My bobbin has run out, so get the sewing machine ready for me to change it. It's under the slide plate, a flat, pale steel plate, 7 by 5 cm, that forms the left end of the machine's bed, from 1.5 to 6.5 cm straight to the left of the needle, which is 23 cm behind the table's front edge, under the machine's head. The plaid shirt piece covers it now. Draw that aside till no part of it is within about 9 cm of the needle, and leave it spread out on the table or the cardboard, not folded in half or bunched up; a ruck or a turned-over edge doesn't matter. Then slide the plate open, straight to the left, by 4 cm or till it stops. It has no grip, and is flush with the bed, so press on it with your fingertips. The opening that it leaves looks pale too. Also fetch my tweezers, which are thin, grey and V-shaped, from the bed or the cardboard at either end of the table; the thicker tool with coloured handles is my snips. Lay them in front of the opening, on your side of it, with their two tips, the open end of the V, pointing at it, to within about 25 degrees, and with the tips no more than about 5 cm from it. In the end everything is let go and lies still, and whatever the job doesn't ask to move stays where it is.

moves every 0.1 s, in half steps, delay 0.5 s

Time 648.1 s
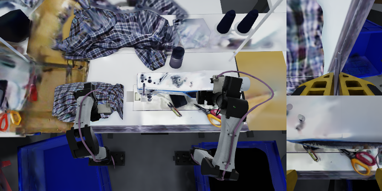C571 R573709319499588548600500501094 L427763304488596476521479405005

L549500474497550512496
L549502474497550512496
L547502476497550512496
L547504478495550512496
L547508482495550514496
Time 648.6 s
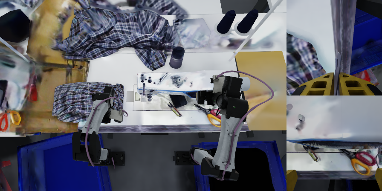C571 R573709319499588548600500501094 L439764301476595481491478403005

L547512484493550514496
L546514490491548514496
L538510496493542512496
L530504503495536512496
L514498501498522510496
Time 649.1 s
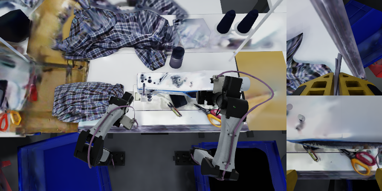C571 R573709319499588548600500501094 L453765300467594491458477412005

L510496500498520508496
L506496498496518508496
L508496500496518508496
L508498500496516510496
L506496498496516510496
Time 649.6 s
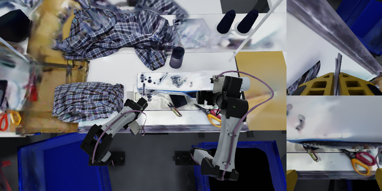C571 R573709319499588548600500501094 L464769300461592497438471427005

L506496498496516510496
L504496498496516508496
L500494498498512508496
L496492494498510508496
L492490494498506508496
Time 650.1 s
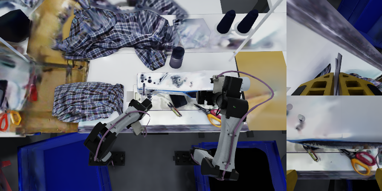C571 R573709319499588548600500501094 L467770301460592499432469433005

L490490492498504508496
L488492493498504508496
L486492491498504508496
L486492491498504508496
L488492491498502506496
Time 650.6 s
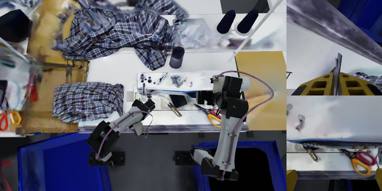C571 R573709319499588548600500501094 L470771301459591501429469437005

L488494491496502506496
L490494492
L492496494
L496498496
hold
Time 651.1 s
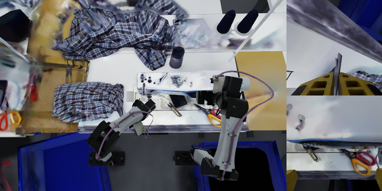C571 R573709319499588548600500501094 L469770301457590502428468438005

hold
hold
L516504505498510500496
L531508511494522504496
L551514520490532506496
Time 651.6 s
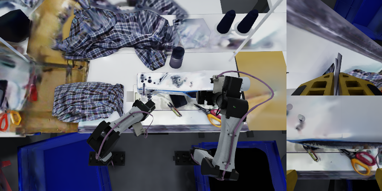C571 R573709319499588548600500501094 L468770301456590501429465439005

L561522529489536511496
L560530533489536511496
L552530532489532511496
L535524526490526508496
L527524525494518506496
L519526521496514506496
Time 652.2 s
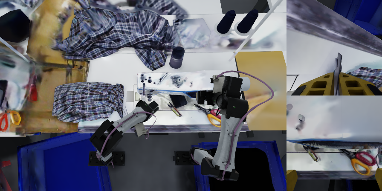C571 R573709319499588548600500501094 L476772303453588504421461453005

L519528519496512504496
L517524515498508502496
L515522515
L515522515
L513526515
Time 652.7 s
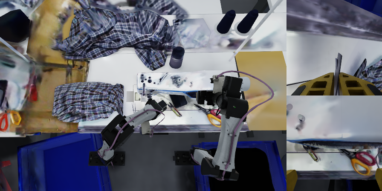C571 R573709319499588548600500501094 L482776307450586506418454466005

L513526515
L511526513
L511528511
L508526510
L506522510
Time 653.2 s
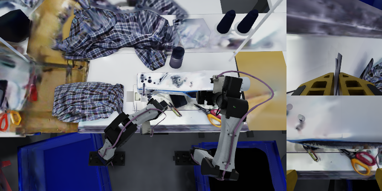C571 R573709319499588548600500501094 L482779307449586506417453469005

L504518508
L502516506
L502516506
L502516506
L502514506
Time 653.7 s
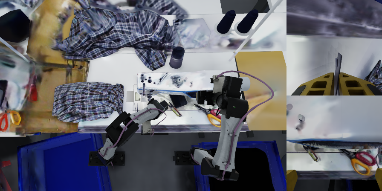C571 R573709319499588548600500501094 L483781308450586507417454469005

L502508504
L502504504
L504504504
L504504504
L504504502
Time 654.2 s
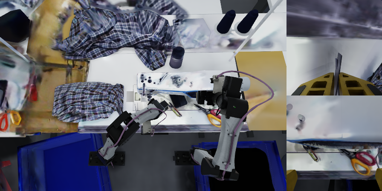C571 R573709319499588548600500501094 L483782309449586507417453469005

L504504502
L504502502
L504502502
L504502502
L502502502
L502502502
L502502502502498500524
L504502502502500500524
L500500500500500500518
L498496498
L498496498
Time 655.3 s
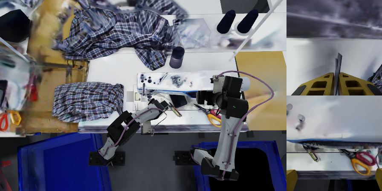C571 R573709319499588548600500501094 L483782309449586507417453470005

L500496498
L500478496
L500460494
L495434488500498500509
L487410483498498500509
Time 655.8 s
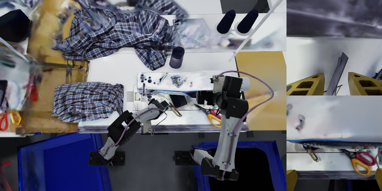C571 R573709319499588548600500501094 L484783309449586508417454469027

L466400468500492496512
L452402458500486492507
L435414447500482490510
L425428442496480492507
L421436442496478492510
L425438446498476490507
L431442447498478492508
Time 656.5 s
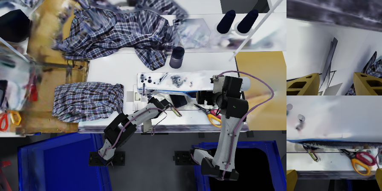C571 R573709319499588548600500501094 L484772309454588511415460466043

L437448449496480492505
L454466458494486496500
L466482468492492500500
L477492475492496504500
L479494479492496504500
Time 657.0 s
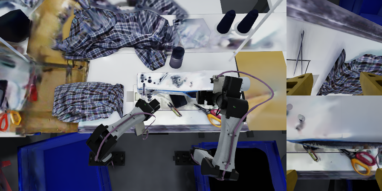C571 R573709319499588548600500501094 L472758301462592509417470453058

L479494479492496504500
L481494479492496504500
L483494483494498502500
L489494489
L494494494
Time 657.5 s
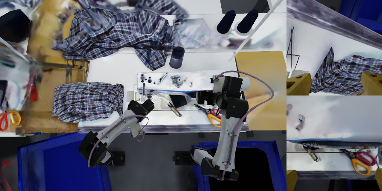C571 R573709319499588548600500501094 L470756299464593507418472451059

hold
hold
hold
hold
hold
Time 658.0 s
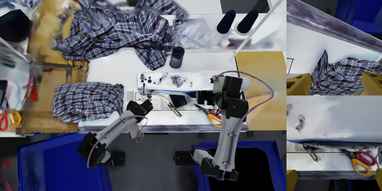C571 R573709319499588548600500501094 L467755297462593504419469450059

hold
hold
hold
hold
hold
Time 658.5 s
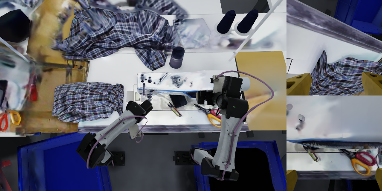C571 R573709319499588548600500501094 L467755297462593504419469450059

hold
hold
hold
hold
hold
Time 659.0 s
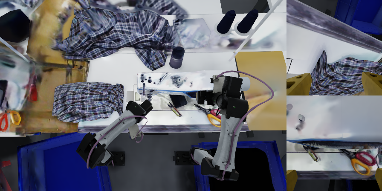C571 R573709319499588548600500501094 L467755297462593504419469450059

done
